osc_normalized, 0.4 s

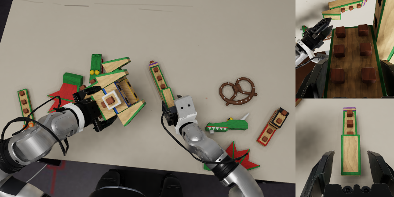R 363 -79 79, 79 38 -48, 43 -90 -1, 46. L 288 82 255, 55 -51 -66, 83 45 33, 65. Camera 99 -30 919, 30 3 -95, 9 -100 0

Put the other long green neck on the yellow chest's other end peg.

[-0.004, 0.000, -0.020, -0.001, -0.005, -0.001, -0.10, -0.001, -0.021, -0.006, -0.011, 0.012, -0.017, 0.39]
